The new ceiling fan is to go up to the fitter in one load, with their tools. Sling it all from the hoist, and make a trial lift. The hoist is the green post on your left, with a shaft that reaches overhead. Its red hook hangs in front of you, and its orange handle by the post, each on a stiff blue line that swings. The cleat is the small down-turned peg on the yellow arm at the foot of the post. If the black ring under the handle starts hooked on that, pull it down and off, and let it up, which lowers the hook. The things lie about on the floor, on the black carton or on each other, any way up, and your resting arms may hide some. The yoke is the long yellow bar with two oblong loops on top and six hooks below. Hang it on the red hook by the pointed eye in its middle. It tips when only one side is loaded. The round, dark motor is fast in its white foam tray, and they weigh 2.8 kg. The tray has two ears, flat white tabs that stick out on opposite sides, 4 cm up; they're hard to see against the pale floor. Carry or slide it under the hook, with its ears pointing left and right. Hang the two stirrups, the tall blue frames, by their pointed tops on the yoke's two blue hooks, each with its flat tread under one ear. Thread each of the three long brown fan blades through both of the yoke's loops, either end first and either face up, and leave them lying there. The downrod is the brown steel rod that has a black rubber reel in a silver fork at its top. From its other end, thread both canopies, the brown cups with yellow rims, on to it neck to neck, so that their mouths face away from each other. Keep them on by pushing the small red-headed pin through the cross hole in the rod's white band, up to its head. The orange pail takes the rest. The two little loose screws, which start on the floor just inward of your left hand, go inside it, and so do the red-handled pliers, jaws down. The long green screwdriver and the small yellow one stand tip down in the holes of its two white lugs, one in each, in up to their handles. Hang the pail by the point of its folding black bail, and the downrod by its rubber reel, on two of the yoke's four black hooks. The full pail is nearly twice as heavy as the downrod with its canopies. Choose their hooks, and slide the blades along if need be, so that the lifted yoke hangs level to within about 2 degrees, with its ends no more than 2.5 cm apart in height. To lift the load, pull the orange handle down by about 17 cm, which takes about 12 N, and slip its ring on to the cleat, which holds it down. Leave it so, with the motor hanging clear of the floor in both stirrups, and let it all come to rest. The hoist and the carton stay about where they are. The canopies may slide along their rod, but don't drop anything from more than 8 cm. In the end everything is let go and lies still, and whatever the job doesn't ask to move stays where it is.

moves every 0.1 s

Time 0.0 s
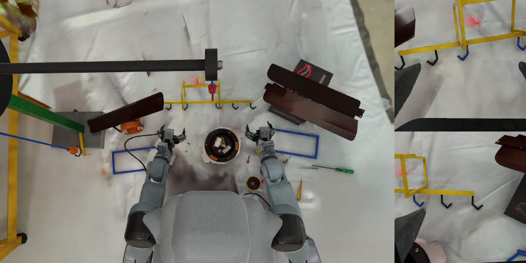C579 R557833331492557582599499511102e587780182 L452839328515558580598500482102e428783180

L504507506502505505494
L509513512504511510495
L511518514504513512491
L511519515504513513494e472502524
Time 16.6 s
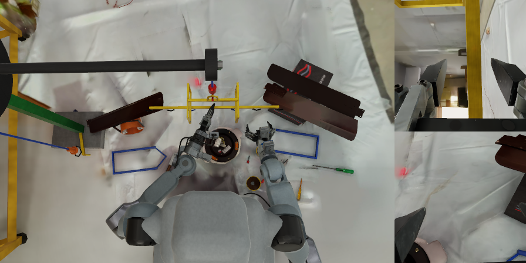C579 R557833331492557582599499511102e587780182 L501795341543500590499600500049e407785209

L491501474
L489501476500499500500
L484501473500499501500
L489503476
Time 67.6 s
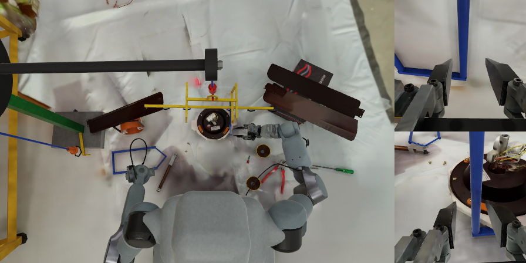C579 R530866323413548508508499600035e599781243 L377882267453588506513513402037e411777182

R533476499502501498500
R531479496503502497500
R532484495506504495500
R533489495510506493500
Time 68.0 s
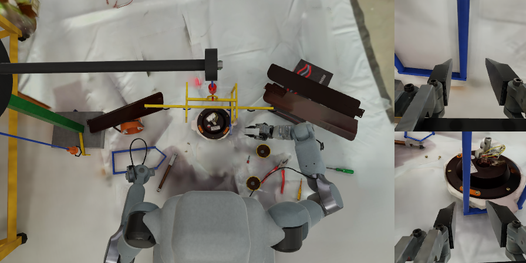C579 R545858323417553517514491599035e610776234 L377882267453588506513513402037e411777182

R521494494507504495500
R519495493507504495500
R527494496510506493500
R523496493507504494500
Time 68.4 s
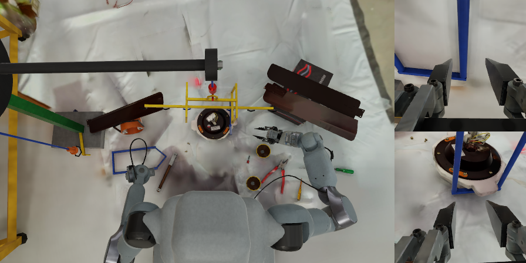C579 R555857322423558529520479596035e617770223 L377882267453588506513513402037e411777182

R521495493507504495506
R527494495510507493506
R524497493507505494500
R520496493507504495500
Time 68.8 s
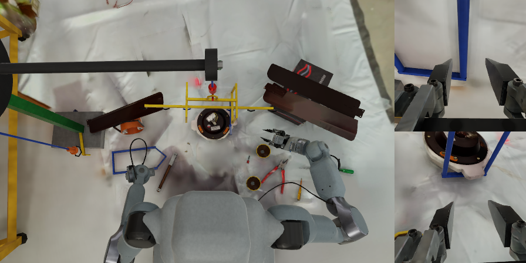C579 R566855320432560542525465590041e623763212 L377882267453588506513513402037e411777182

R528494496510506493500
R523496493507505494500
R521496493507505494500
R529495495510507492500
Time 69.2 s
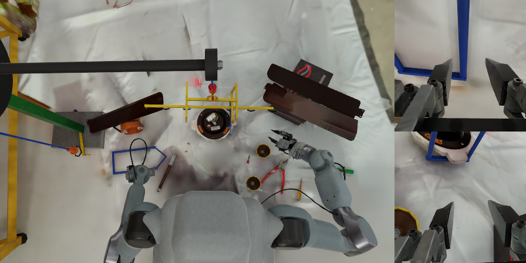C579 R577852319443560556528450582041e626757204 L377882267453588506513513402037e411777182

R523497494506505494500
R522497493506505495506
R530494497510507493506
R524498493507505494500
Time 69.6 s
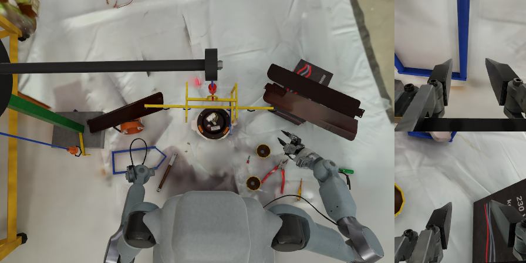C579 R588851317455558567530439573046e627751196 L377882267453588506513513402037e411777182

R523498494507505494500
R530495496510507493500
R523498494506506495500
R524498494506506494500
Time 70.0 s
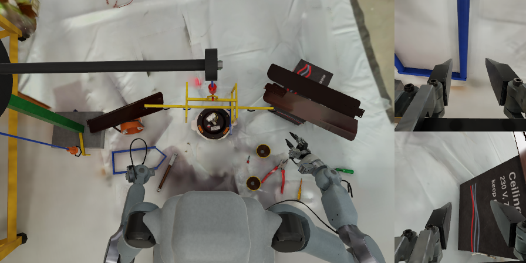C579 R599849316466554577529428563046e625749190 L377882267453588506513513402037e411777182

R530494497510507492500
R523499494507505495500e490504484
R526500494507506495505e489506484
R534495496510508493505
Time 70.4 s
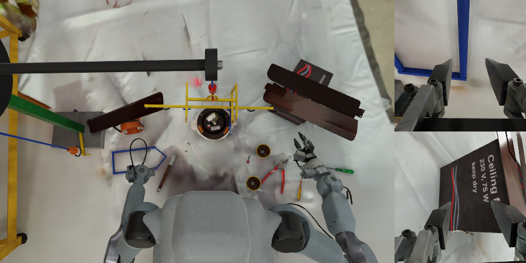C579 R610846315478545586526417550049e622751184 L377882267453588506513513402037e411777182

R527499494506506494500
R526500494506506494500
R533496496510508492500
R526500493506506494500
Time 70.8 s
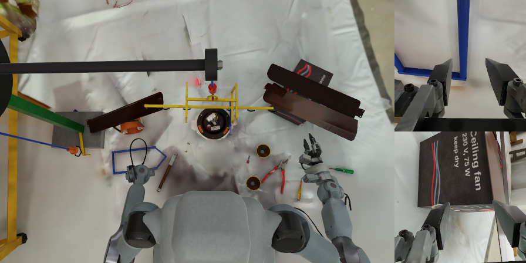C579 R621845313490537592521410538051e618753180 L377882267453588506513513402037e411777182

R527500493506506494500
R534495496510507492500
R527500495507506494500
R528499496507507494506
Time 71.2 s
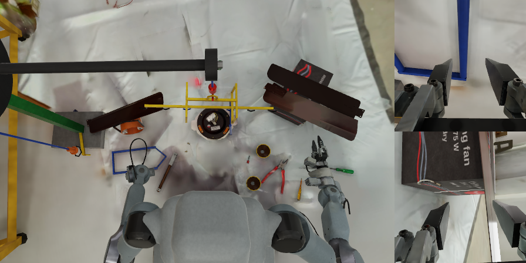C579 R632843311501526596515405526052e614757179 L377882267453588506513513402037e411777182

R533495497510508493506
R526499495507506495500
R526500495506506494500
R527498496507506493500
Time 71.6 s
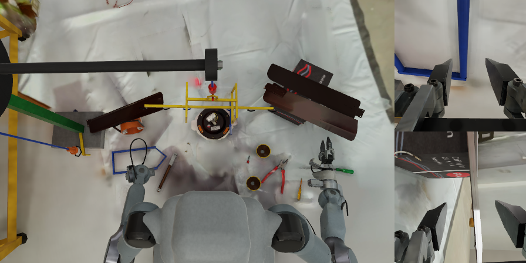C579 R641841310510515598508401515056e611761180 L377882267453588506513513402037e411777182

R526500496507506494500
R515502497504504497500e491511504
R512502497502503498500
R514499498503503497500
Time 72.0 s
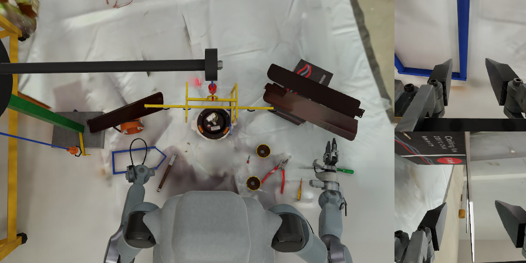C579 R649840309517507598502400506056e608766182 L377882267453588506513513402037e411777182

R514499498504503497500
R511501498503503498500
R508502498502502498500
R507501498502502498500
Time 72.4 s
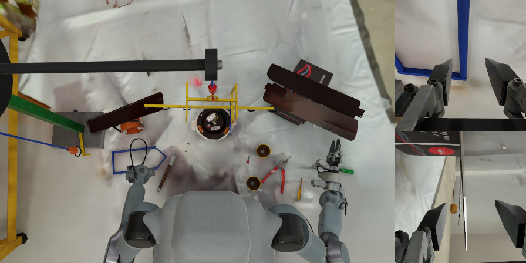C579 R654839308521501598499400501056e607769185 L377882267453588506513513402037e411777182

R507501498502502498500
R507501498
R506502498501501499500
R503502499
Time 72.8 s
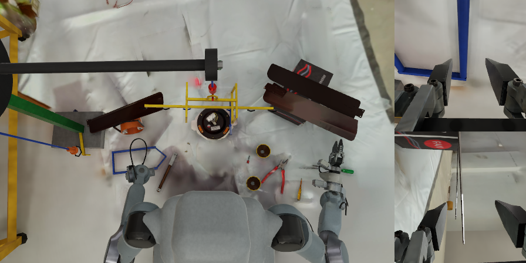C579 R656838308522499597497400499056e606770186 L377882267453588506513513402037e411777182

R500502499
R498502499
R498502499
R498502499
R499502499
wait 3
L496508502
L494514504
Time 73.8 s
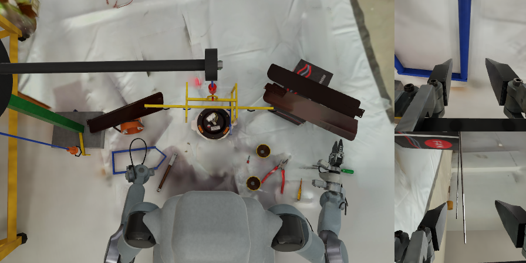C579 R656839308523498597496400499056e606770186 L376883267452588506513513402037e412778182

L494515504
L497509503
L498508502500500500494
L498508502501500500495
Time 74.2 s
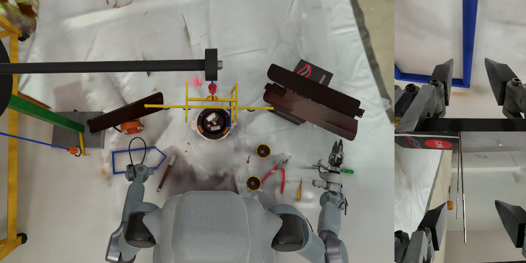C579 R656839308523499597497400499056e606770186 L374887269452588506513514402035e412780185

L498507501
L498506501500500499495
L497507502500500499495e506505503
L497504501e506504502
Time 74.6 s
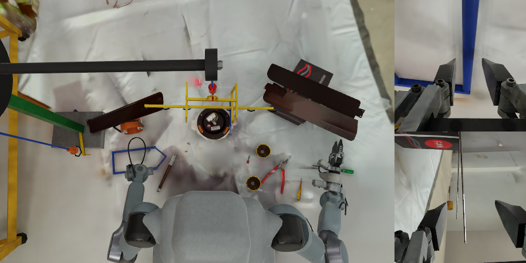C579 R656839308523499597497400499056e606770186 L373890269453588506513514402029e413781186

L497504501500499500495
L496505502
L497504501
L499502500500500500475
